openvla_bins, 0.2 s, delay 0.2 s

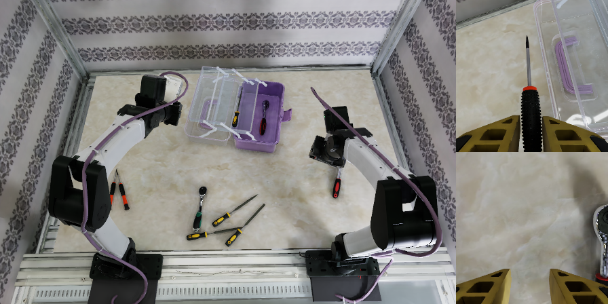R 293 13 1003, 0 16 99, 94 34 -6, 28. L -173 -140 997, 17 -25 95, 95 31 -9, 14. Camera 965, -2 -49 -87

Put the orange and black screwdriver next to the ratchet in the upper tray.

137 133 127 128 132 128 77 136 123 131 128 124 126 0
